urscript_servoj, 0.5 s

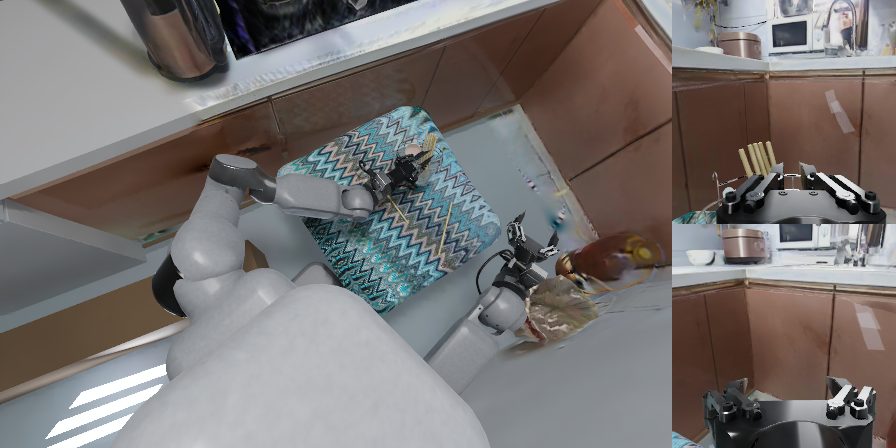R joints -56 82 29 97 5 -27 -7, 657 -198 274, 95 14 -27, 15 -99 0, 88. L joints 32 -54 39 -79 -48 -21 -35, 653 148 184, 98 -15 -11, -15 -99 -3, 16. Camera 100 9 1148, 19 19 -96, 71 -71 0
servoj([-0.9838, 1.4377, 0.5089, 1.6926, 0.0872, -0.4644, -0.1301]) # right
rq_move(0) # right
servoj([0.5525, -0.9498, 0.6832, -1.3770, -0.8330, -0.3606, -0.6078]) # left
rq_move(207) # left

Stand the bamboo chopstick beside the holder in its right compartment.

servoj([0.4791, -0.7490, 0.7644, -1.5641, -0.8383, -0.1045, -0.4080]) # left
rq_move(205) # left
